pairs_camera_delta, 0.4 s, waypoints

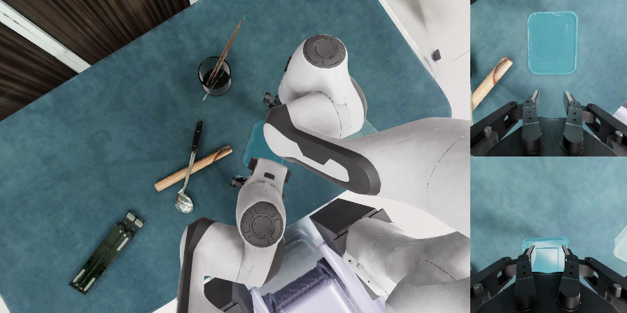R 130 -105 815, -4 20 98, 94 35 -3, 40. L 57 73 808, 5 -11 99, 94 35 0, 40. Camera 900, 0 -4 -100

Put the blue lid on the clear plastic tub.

R: position x=-5 y=-3 z=+22 rotation rx=+0.0 ry=-0.6 rz=-1.6 grip=+1 | L: position x=+6 y=-5 z=+22 rotation rx=-0.3 ry=+0.9 rz=-1.0 grip=+1
